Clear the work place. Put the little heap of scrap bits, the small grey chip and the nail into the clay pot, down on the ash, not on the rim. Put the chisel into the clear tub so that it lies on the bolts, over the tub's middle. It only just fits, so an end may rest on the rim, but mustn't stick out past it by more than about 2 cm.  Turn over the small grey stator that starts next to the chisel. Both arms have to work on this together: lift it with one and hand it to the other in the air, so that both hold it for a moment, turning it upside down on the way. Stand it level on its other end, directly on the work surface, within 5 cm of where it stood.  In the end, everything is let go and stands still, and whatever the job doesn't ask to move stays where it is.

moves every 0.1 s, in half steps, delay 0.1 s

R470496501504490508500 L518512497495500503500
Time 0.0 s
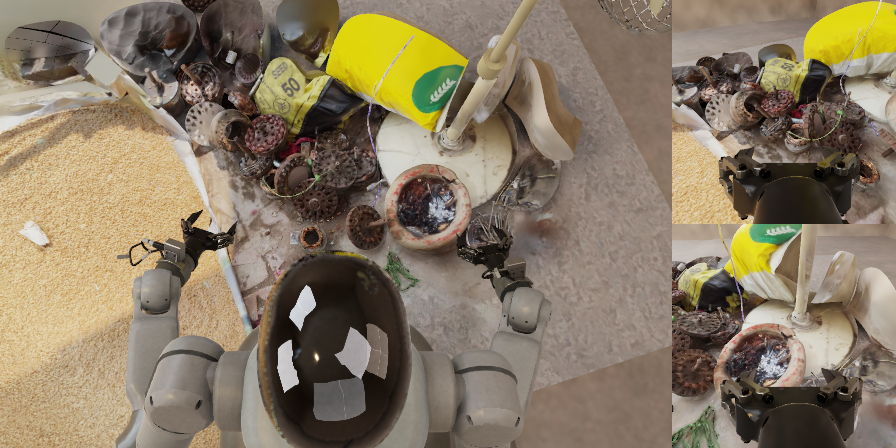C572 R591832353483559579597498522097e571780210 L426827363528557577595497468097e413773216

R441492502510478514500 L536526493490500505500
R430494501512474516500 L552526494489502503500
R432498497510476516500e543488497 L552526496491502503500
R429496498510476516500e546488502 L547526496490502505500
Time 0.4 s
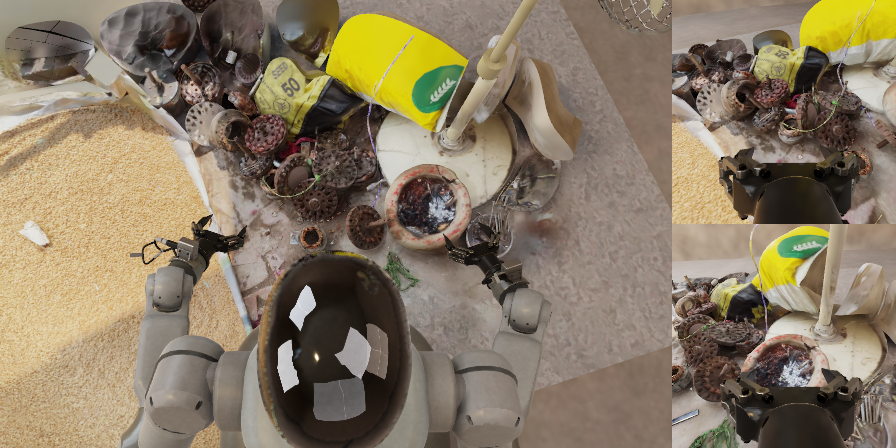C572 R576828354462548579591507540097e575779210 L435834361526565571595498467097e414774217

R428500496510472516500 L551528493488502505500e497506516
R429498498510474516500 L548524494488502505500e496506518
R432498501510476516500 L549526493488502505500
R429496500512474516500 L548526494490502505500
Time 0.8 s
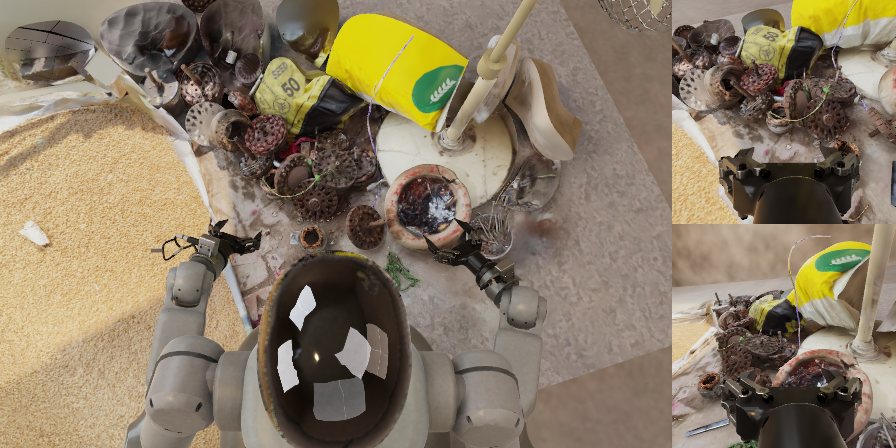C572 R561826354442536573581513557097e580779214 L444840359524572565594498467097e413776222

R429496500512474516500e523508535 L551528493491502503500
R429498500509474518500e521508538 L550528495490502505500
R429498500510474516500 L547532492487502506500e356452588
R430498501510474516500 L542534488486504510500e392462595
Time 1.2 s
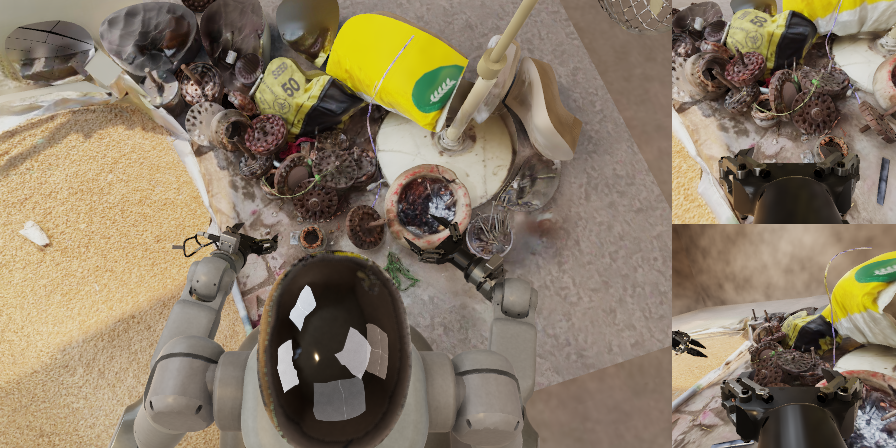C572 R548824354428523565569515571097e582781221 L452845359522577560595498468097e405774230

R429496500509474518500 L551536485486504506500
R429496500511474518500 L549532491488504505500
R427498500511476518500 L544532493489502507500
R427498500509476518500 L545532491487502506500e483494581
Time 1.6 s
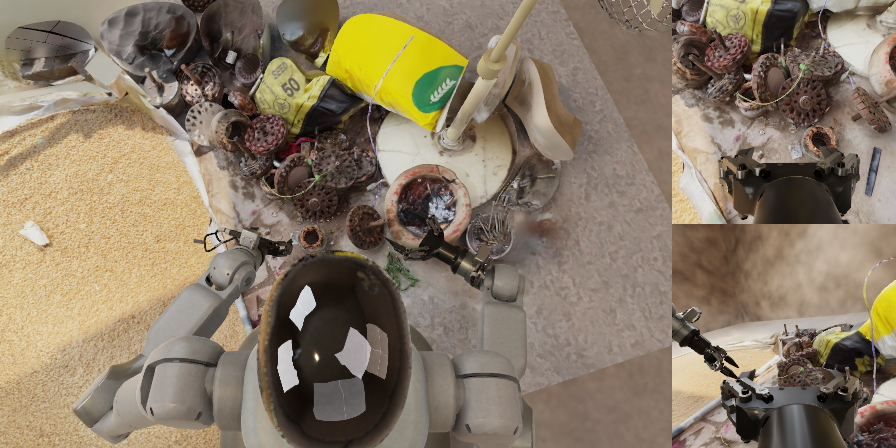C572 R533822354415509552552516584097e583784232 L462851356520583553594499467097e394770246

R424496501509474518500e512506567 L547530492488504505500e489496580
R428494502512474516500e519502573 L541530496489502507500
R428502494510472514500 L542532493489502507500
R457506497503484509500 L529518495493502502500e501496551
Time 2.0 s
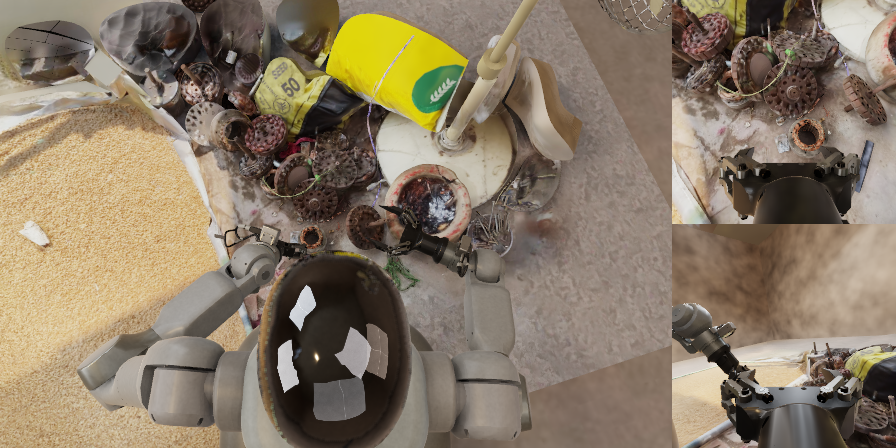C572 R518820355406493534533513594097e583786246 L473858354518588544594499465097e393771261

R460502502503488509500e509496543 L522516497495502503500e503496543
R457500497505486510500e513494550 L520520498494500506500
R453504495506482508500 L531520495492500504500
R474506496501490504500 L518512497e502496532
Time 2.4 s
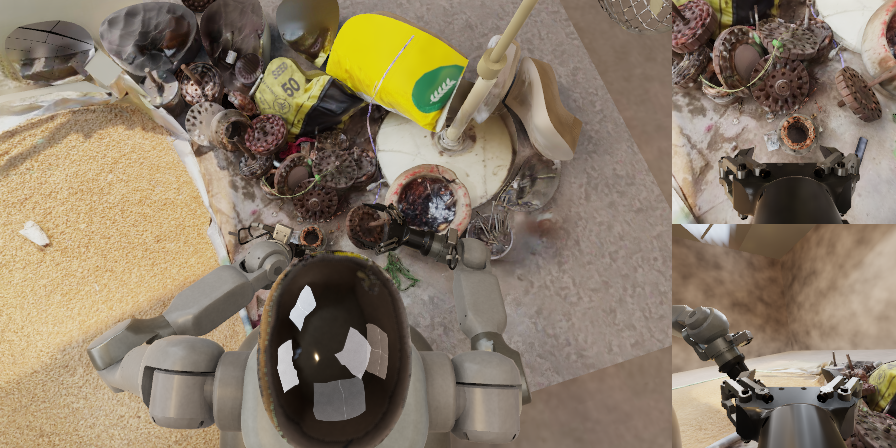C572 R511819355404486525524510597097e584786255 L477861353516590541594499465097e395771267

R477502499501494504500e511492531 L508508501497502501500e495488536
R477500499503492505500e516490535 L508510501497502503500
R476506496503490503500 L513510498
R482504496501492503500 L513508498497500501500e502492532
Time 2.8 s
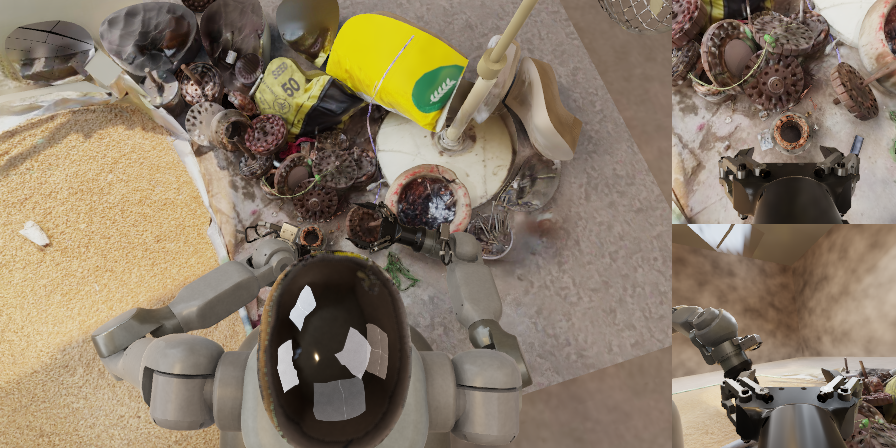C572 R506819355403483519518509598097e584784263 L480863353515591538593499465097e396771273

R482502498501494504500e506494527 L509508499e495484542
R483498501503494505500e509490530 L504504506497500503500
R483506494502492501500 L507508498
R487506496500494500500 L511506499e500490532
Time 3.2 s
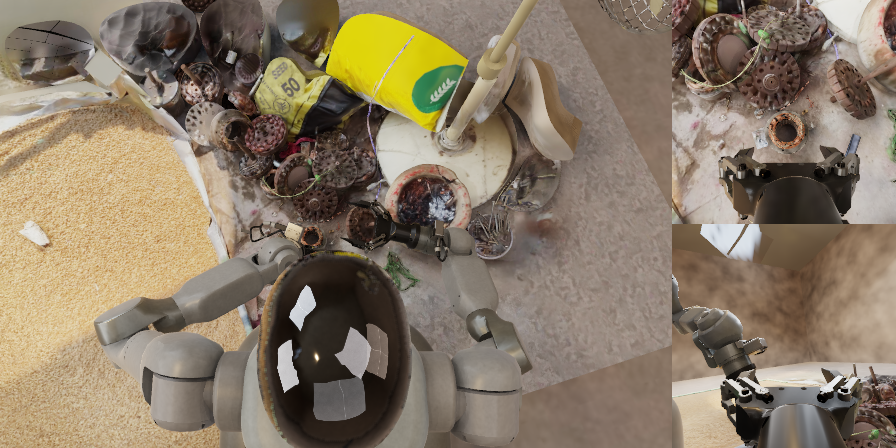C572 R503818355403480515514508599097e584784267 L481864353514592537594500465097e396769278

R490502499 L504504499e495486528
R494500500 L496500505
L497502503
L497500501
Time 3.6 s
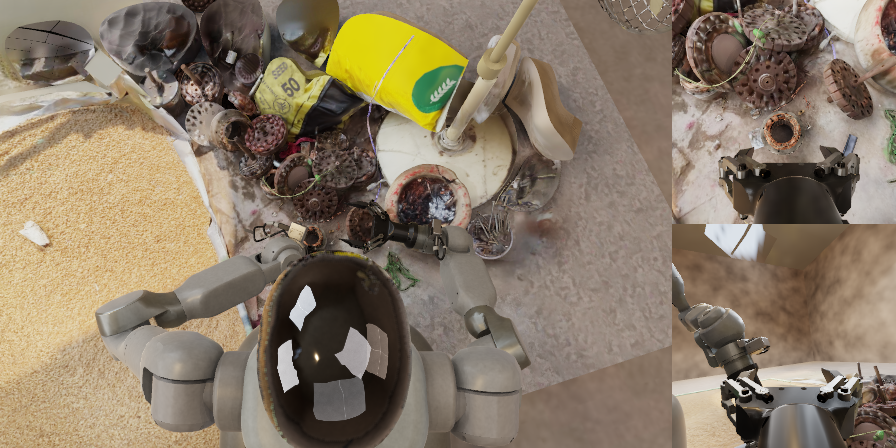C572 R502818355403480514513508599097e584784268 L482864352514592536594499465097e397769281

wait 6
L501524517
L504546533
L504562535e528500545
L503564530e529498547
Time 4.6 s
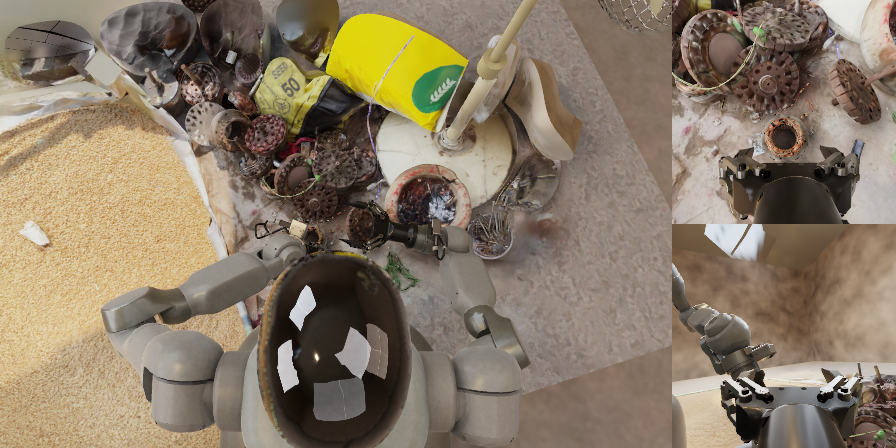C572 R502818354403480514513508599097e583784268 L483871358515592537594499465097e400770284

L502566528
L505568525
L502548513
L496526507e512494523
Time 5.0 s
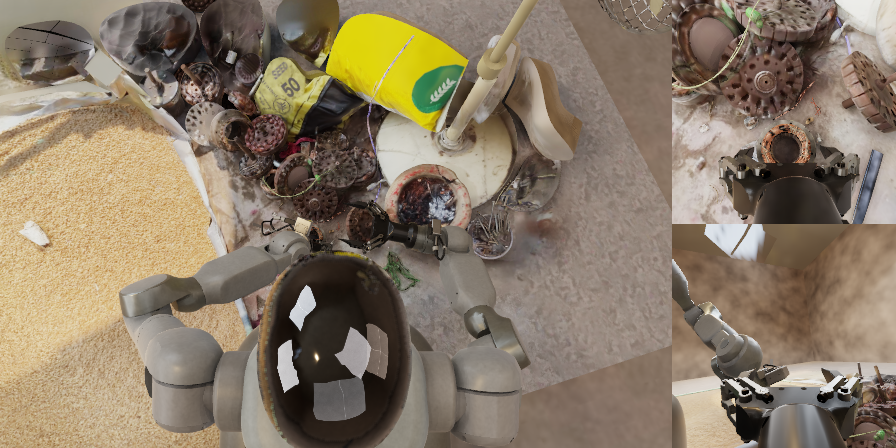C572 R502818354403480514513508599097e583784268 L484883362514592537594500465097e406770290

L499510504499500502460e502490520
L499502504499502502460
L498502499500500500460
L499502497500500500460
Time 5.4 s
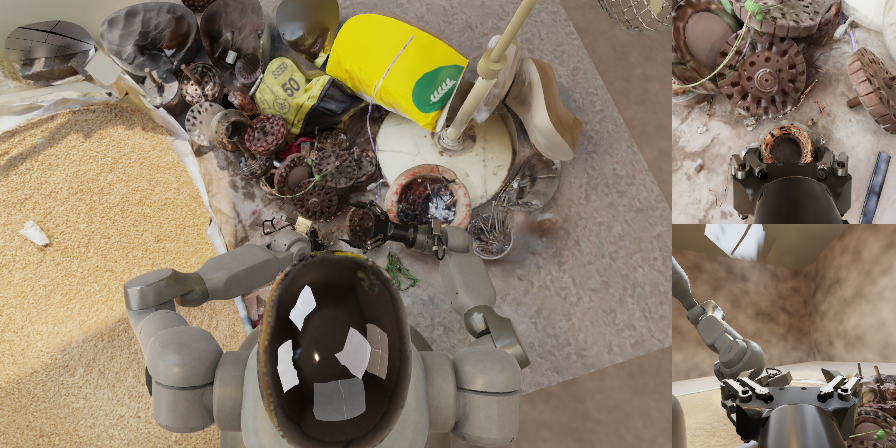C572 R502818354403480514513508599097e583784268 L484884363514592537594500465077e407770293

L501502498500500500460
L500502500500500500460
L501482498
L501462498
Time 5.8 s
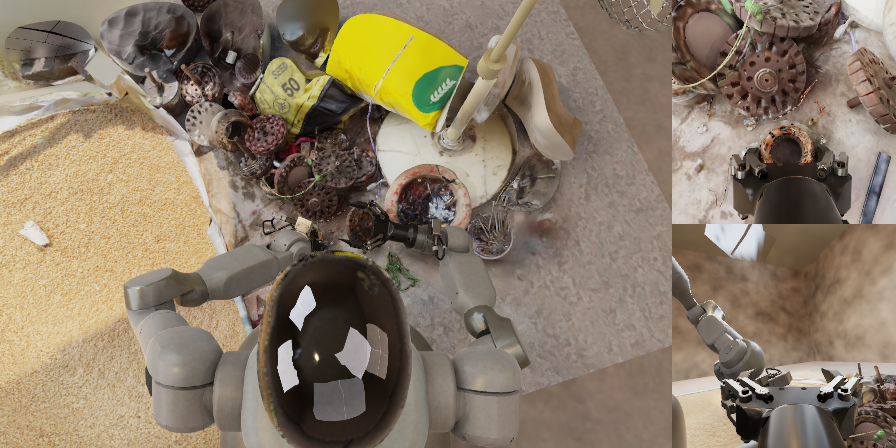C572 R502818354403480514513508599097e583784268 L484883362513592536594501465077e406769293

L507422498
L514390502e458464512
L522418505e474472515
L518462510
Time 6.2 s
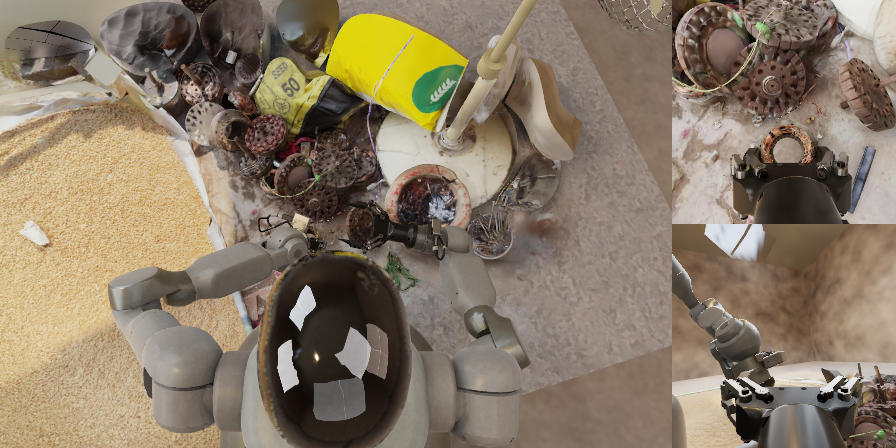C572 R502818354403480514513508599097e583784268 L483869361513592536594501465077e401765293

L510492501
L506496502
L505494504
L505494504
L507494504
L507494504
L505494504
L505494504
L507494504
L507494504
L505494504
L508478502497500482490
L512460502494500467490
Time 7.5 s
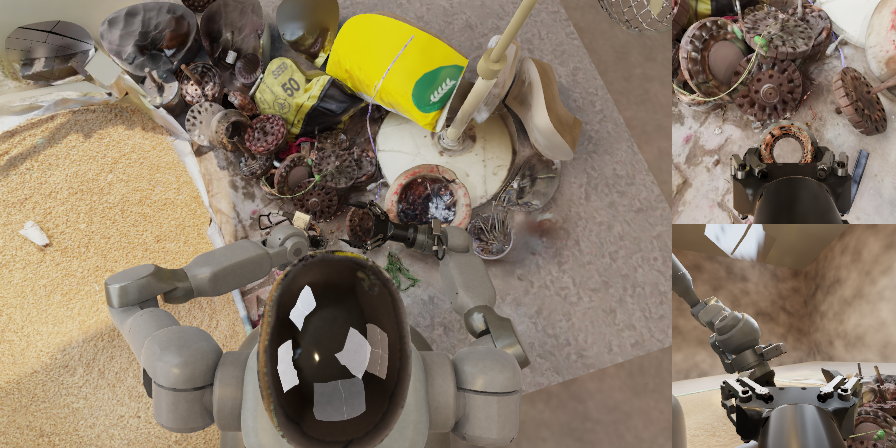C572 R502818354403480514513508599097e583784268 L485867360521592534593492464077e396761292

L504448508496498461490
L508446509498496461490e445454489
L514448502496498461490e453456489
L514448502496500461490
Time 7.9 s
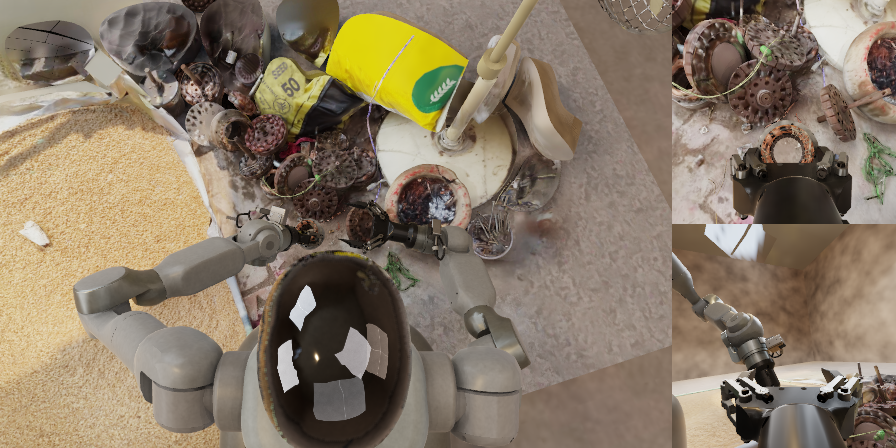C572 R502818354403480514513508599097e583784268 L485859359541586531589469467077e387755289

L511446506496498461490
L508448507496496461490
L507450504496496461490
L506450506496498461490
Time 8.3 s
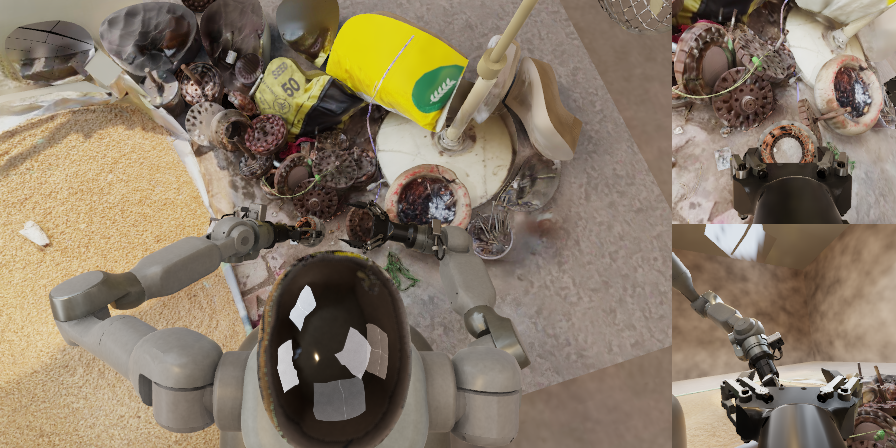C572 R502818354403480514513508599097e583784268 L487849359566570528575442470077e381750285

L506448506496498461490
L506450508494496460490
L504450506494496460490
L504450506496498461490
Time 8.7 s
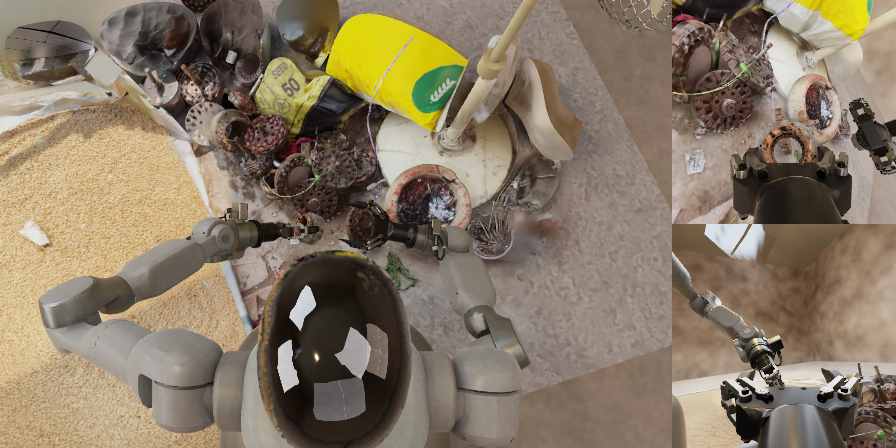C572 R502818354403480514513508599097e583784268 L488841358580554526560424474077e379749283

L506448506496498459490
L503448509494496460490
L508448507494496460490
L509446505494496458490
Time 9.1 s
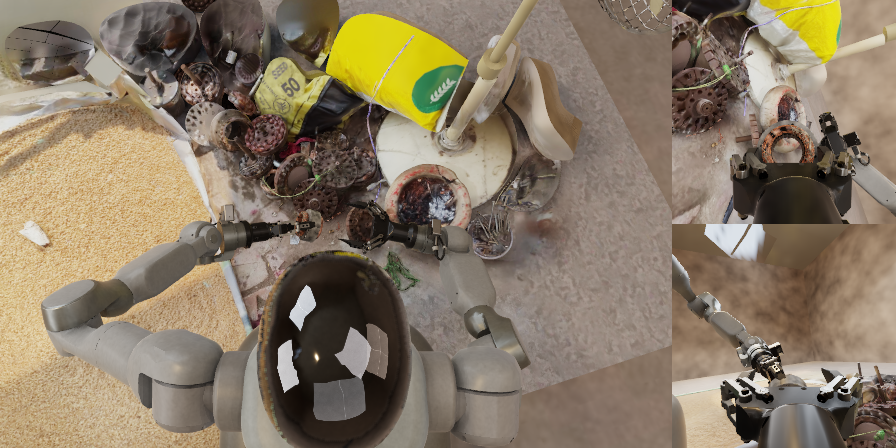C572 R502818354403480514513508599097e583784268 L488832358591532525537410478077e380751281

L507446504494498458490
L504448506494498458490
L504446508494496458490
L504448506494496458490
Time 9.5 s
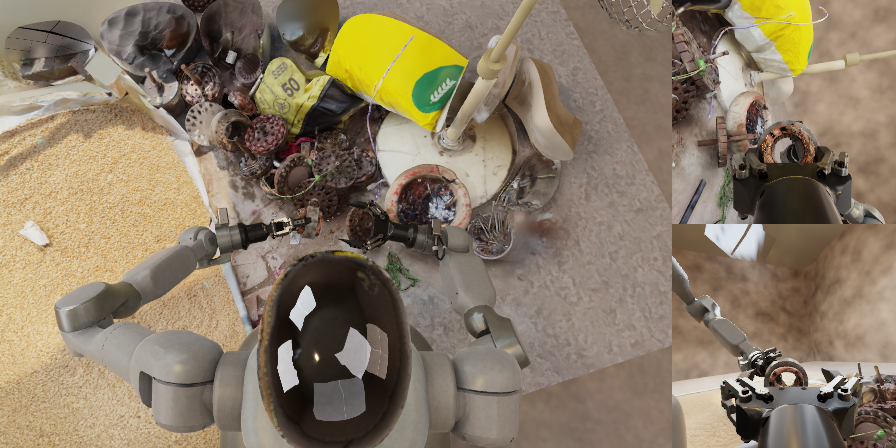C572 R502818354403480514513508599097e583784268 L489823358596506526511402483077e384756282

L505446504494496458490
L503446505494496458490
L500464506498498474490
L499484508501498492490
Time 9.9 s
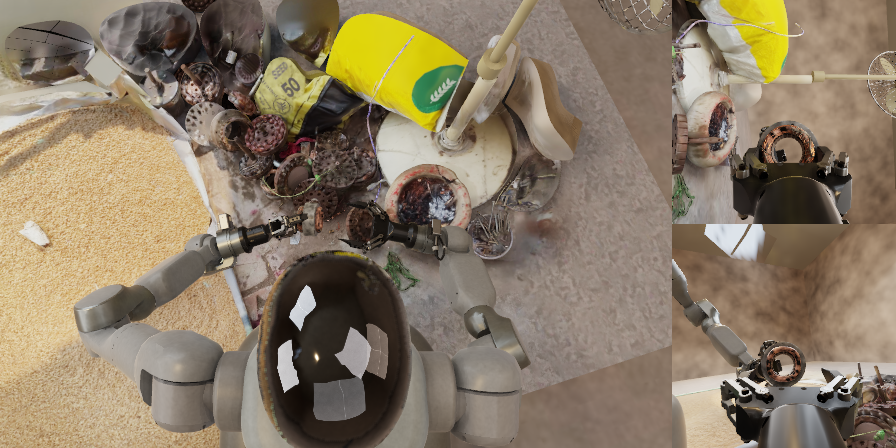C572 R502818354403480514513508599097e583784268 L490816357595485527488402487077e389761282

L498486506
L500484506
L503482505
L503484505
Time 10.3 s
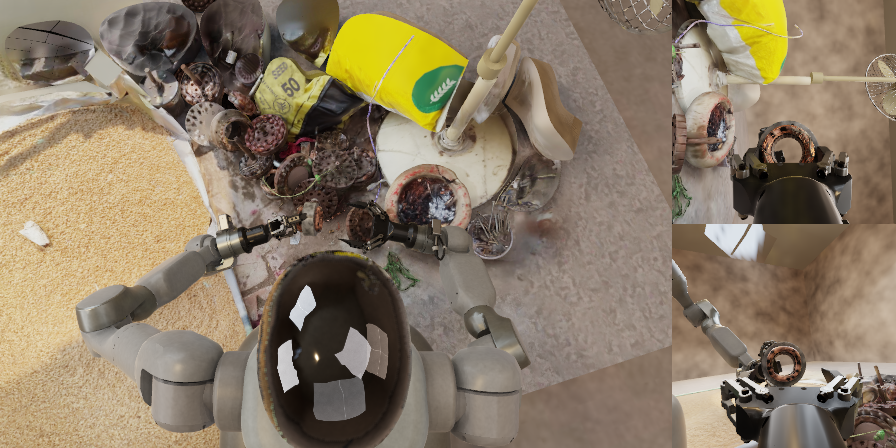C572 R502818354403480514513508599097e583784268 L489816358595485528488402486077e389762282

L503484505
L503484505
L503484505
L503484505
L503486505
L501490503
L501494503
L499494502
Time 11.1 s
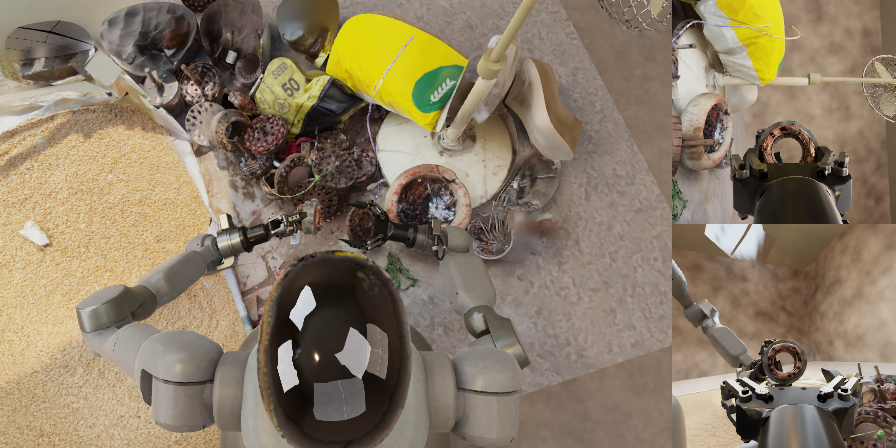C572 R502818354403480514513508599097e583784268 L490814358595484528487402486077e390762282

L499496502
L499496502
L499496502
L499496502
L499496502
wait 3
R471502499
R442502496
R430494496
R437488499
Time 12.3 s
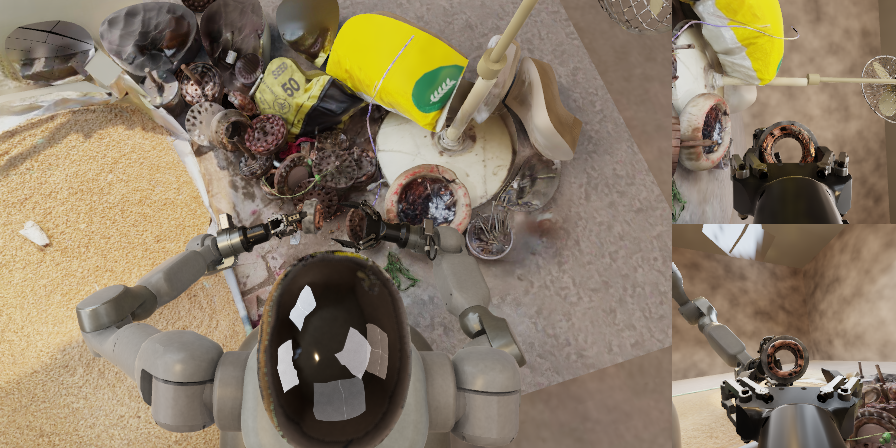C572 R494819355403480515513508599097e581784269 L490814358595484528487402486077e390762282

R453488504e502496513
R461488502e508494515
R470494497
R477496499
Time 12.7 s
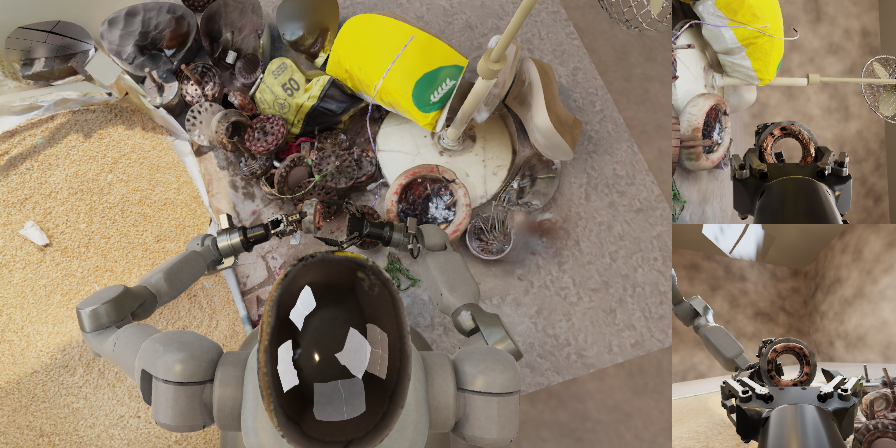C572 R485817355403480514513508599097e580784270 L490814358595483528487402486077e390762282

R479496502
R480492502
R482492503e505496512
R485494501e506494513
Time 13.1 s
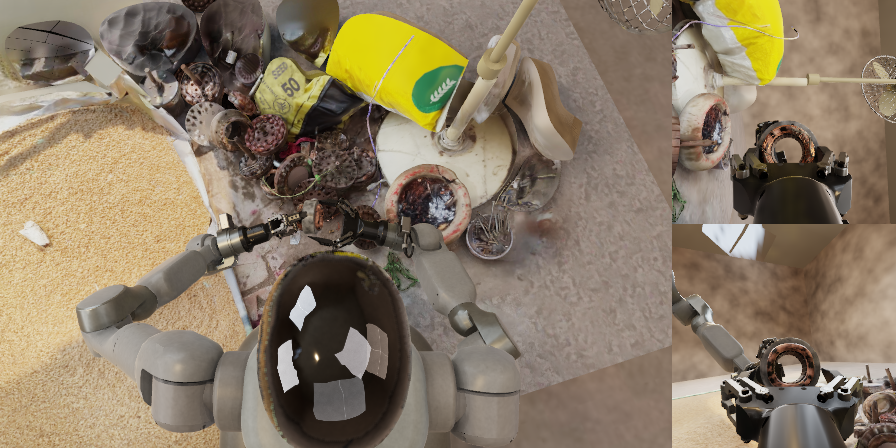C572 R482816356403479515513509599097e579784271 L490814358595483528487402486077e390762282

R486498498
R489498501
R493496502502500501460
R496496501502500501460
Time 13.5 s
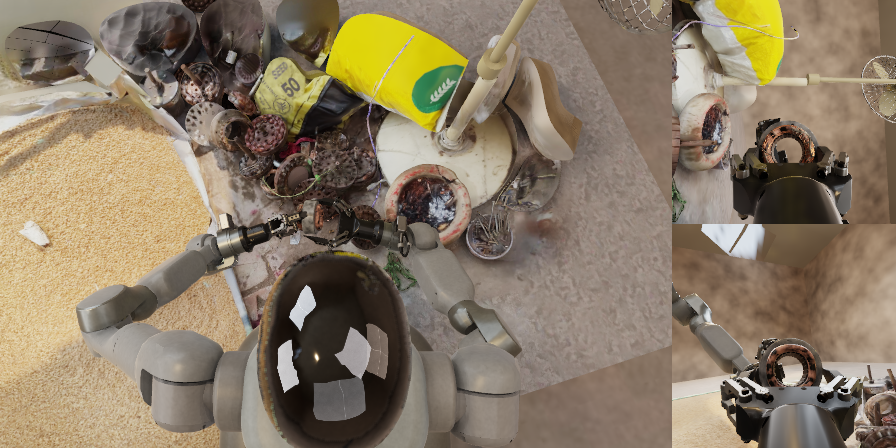C572 R480816356403479514513508599088e579784272 L490814358595483528487402486077e390762282

R498498499500500500460
R499500497500500500460
R499500497500500500460
R499500497500500500460
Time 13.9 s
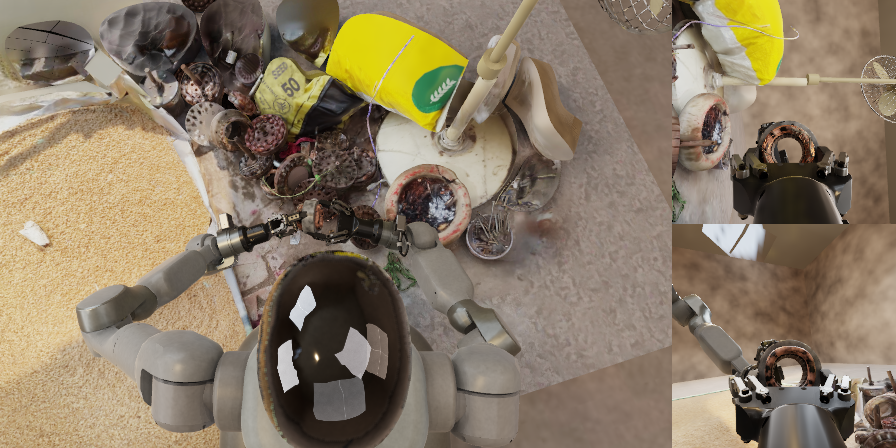C572 R480816356403479514513508599078e579784272 L490814358595483528487402486077e390762282

hold
hold
hold
hold
L500500500500500500520
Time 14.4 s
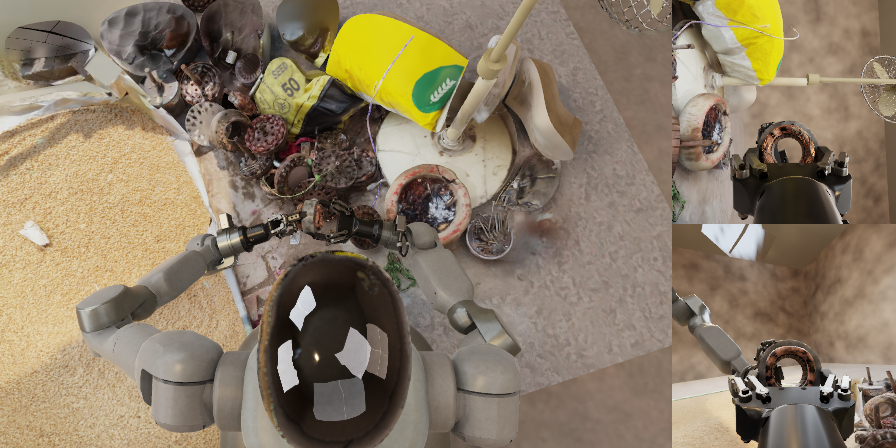C572 R480816356403479515513508599078e579784272 L490814358595483528487402486077e390762282

L500500500500500500520
L500500500500500500518
R501496503 L498508499499500502506
R501494504 L499510497
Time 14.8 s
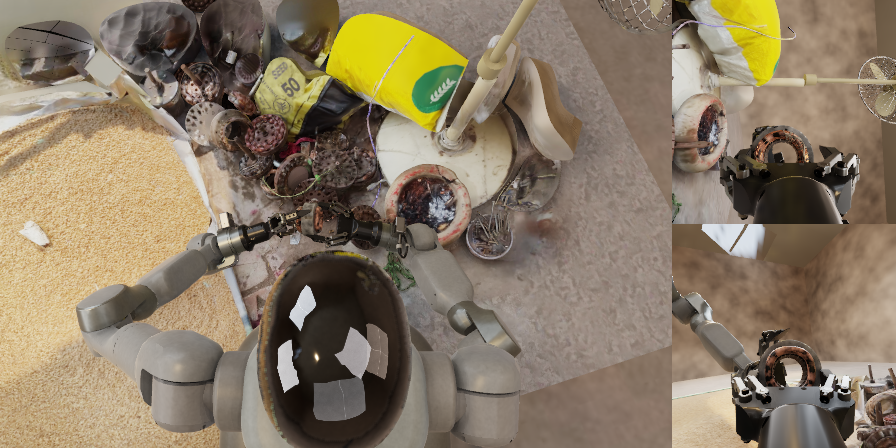C572 R480817355403480514513508599078e579784272 L490812359594482528486402485096e389762282

R500494506 L499510497
R502494507 L499510497
R502494507 L472514489
R500494506 L443520480
R502494507 L425528478
R507496511 L423534479
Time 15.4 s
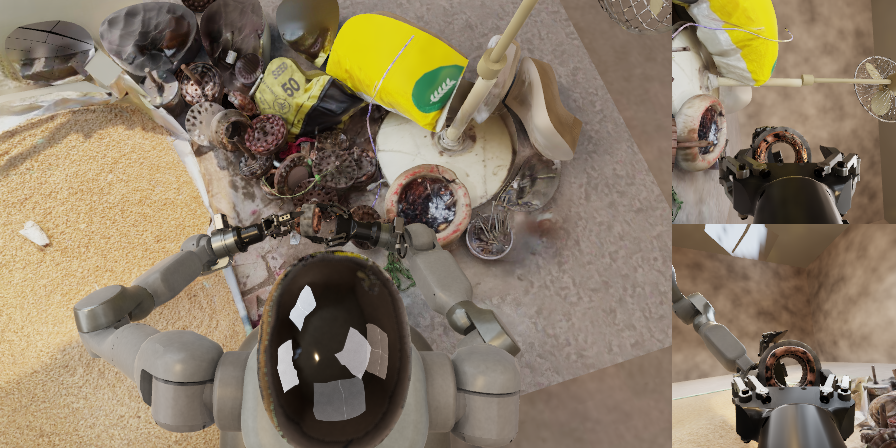C572 R479816354403480513512508599078e580784272 L482813357594481527485402484097e388761282

R507518511500500485490 L437540486503504511460
R503536509501496471490 L448550492510508522460
R504536508503494465490 L458550506516510528460
R503532509505496466490 L462552513521510532460
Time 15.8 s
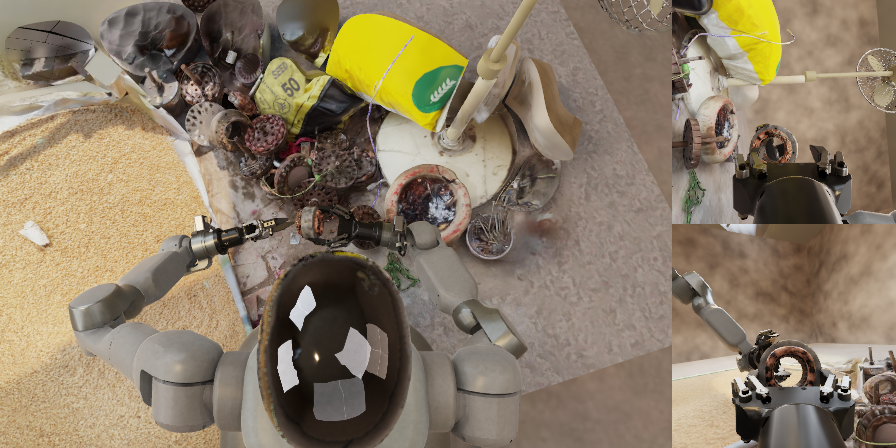C572 R480826355401498511511508599078e584782272 L472819356597489522494403477056e387759284

R501532509505496466490 L467554512523512533471
R500534506503494465490 L468556515521512532483
R499530508505494466490 L469554517521510532495
R499528508505494466490 L470556516521510532500
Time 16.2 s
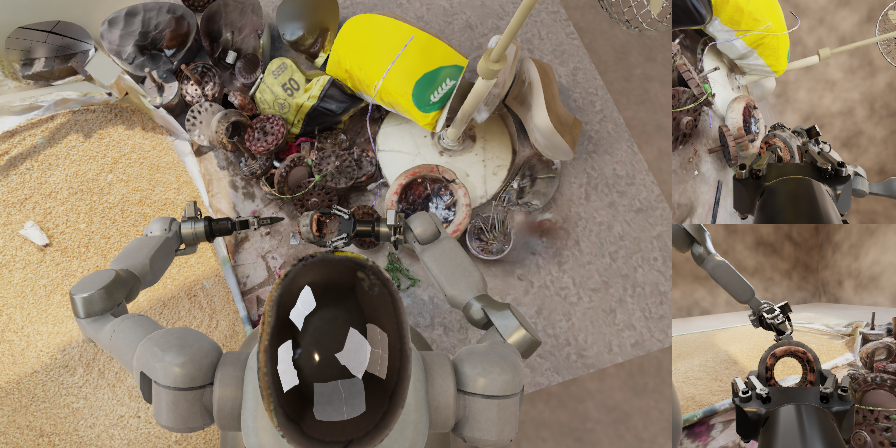C572 R481837355404525508509504599078e589779275 L467827360599506513511409460028e388756290

R498530506503494465490 L468556515523512533500
R496532507503494465490 L467556517523512533500
R495530509504494468490 L467554517521512532500
R495532509504494468490 L467554517521512532500
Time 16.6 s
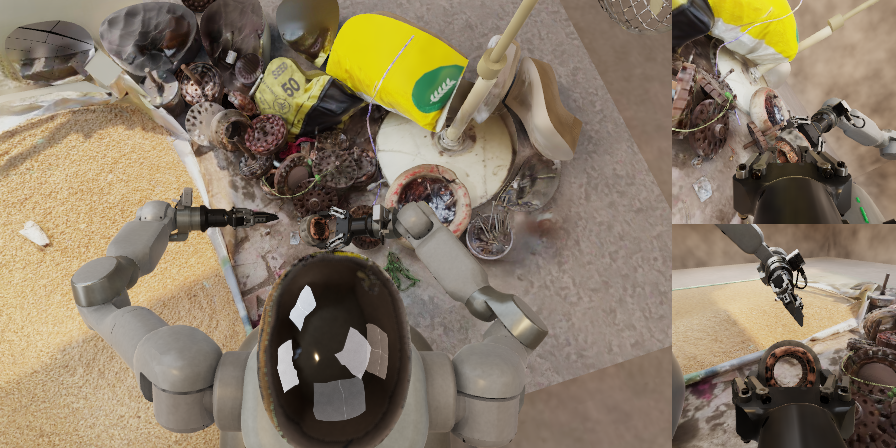C572 R483847355414551504506502600078e591777279 L461836364596525507525421444028e389753295

R494534506503494465490 L467554517523510533500
R489532507503492465490 L467554517523510533500
R486530506504492468490 L467552512521512532500
R487530506504494468490 L465550516523512533500
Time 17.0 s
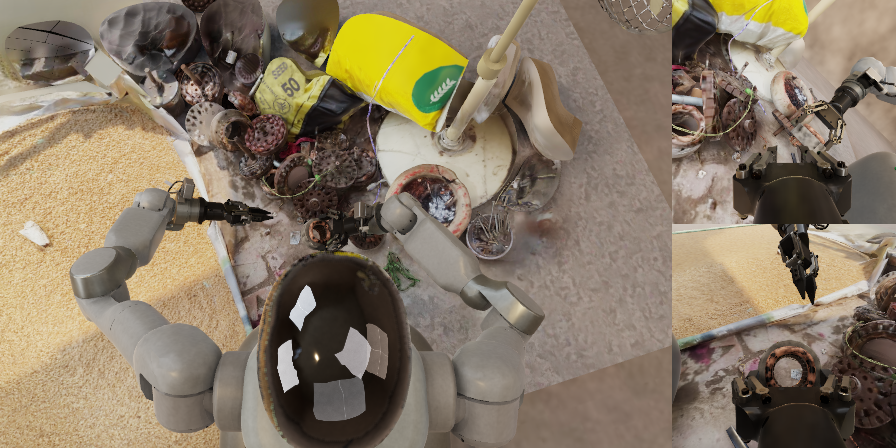C572 R484857356431572501502501600078e589775286 L456845368589544506535439429028e389750298

R488534505502494467490 L466550514523512533500
R487534506502492467490 L467550512521512532500
R489536509501492465490 L469548513522512530500
R492540506501494465490 L468548515524512531500
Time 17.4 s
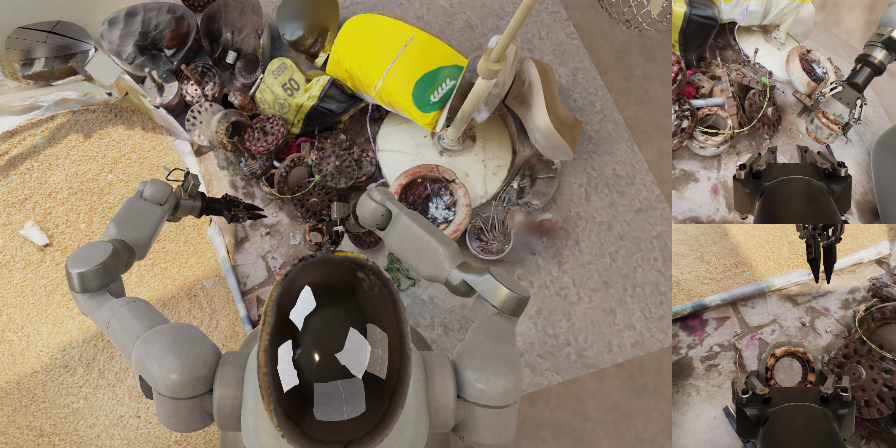C572 R485868356455589499498500600078e580773295 L450855373577563508539464415028e388747300

R488542505501494471490 L466550514524512531500
R489544503501494477490 L467548512522512530500
R492552506502498488490 L469548513522512530500
R494556506 L471544512522512530500e494502492
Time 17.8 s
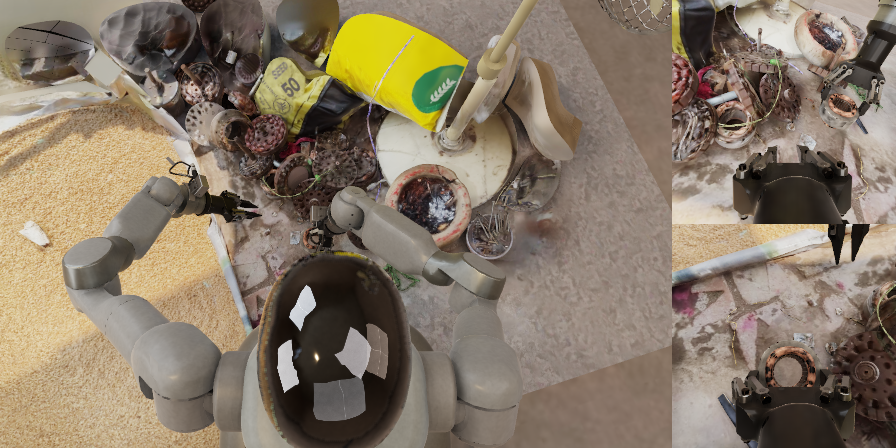C572 R484877356467594498495500600078e572773300 L445862377565575514537484409028e387745301

R498538506 L482528503513508519500e495504490
R499524504 L491532503510504514500
R495512509 L486546506512504516500
R493508508 L492542499506504513500
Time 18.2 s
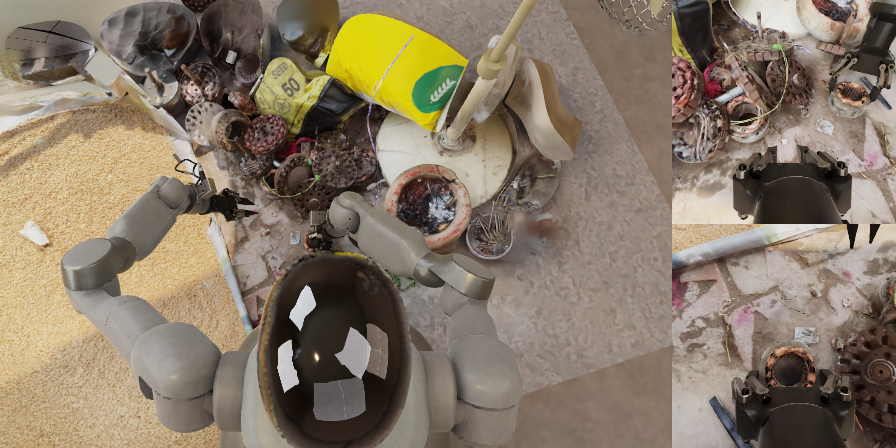C572 R485884355468595498495500600078e568774299 L443868380556581519534499406028e388746301

R496502507 L499534496500502506500
R493496508 L496532499
R494496506 L497530497
R494496506 L496528492
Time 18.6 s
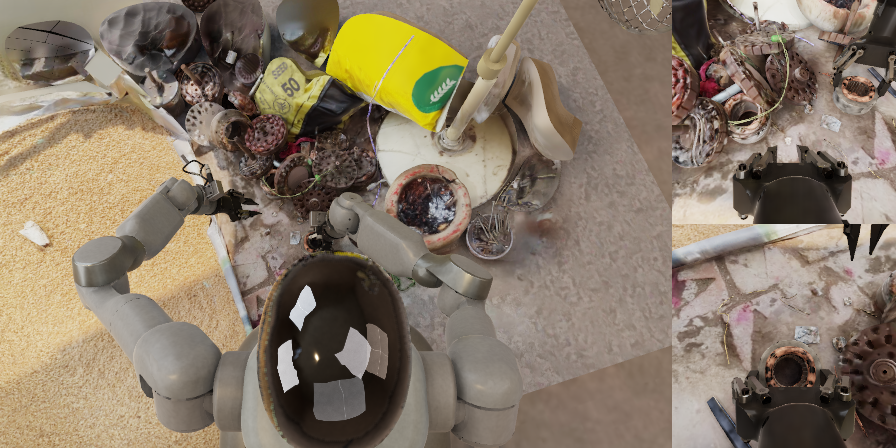C572 R485884355468595498496501600078e567774299 L445871382555581519533500406028e391748302

R496496507 L494528492
R495494509 L496526494
R495494509 L496526494
R496494507 L494526494
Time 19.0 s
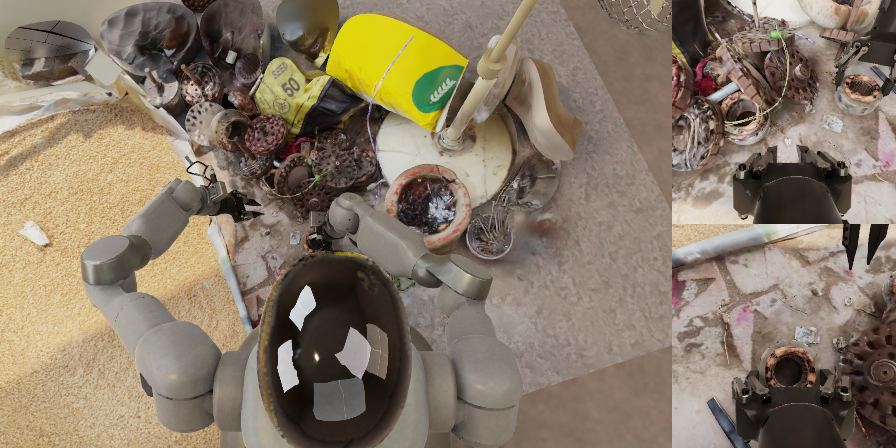C572 R485885355468595498495501600078e567774299 L447874382555581519533500406028e393750303

R496494507 L490522491
R496494507 L489516490
R496494507 L488512492
R496494507 L489512490
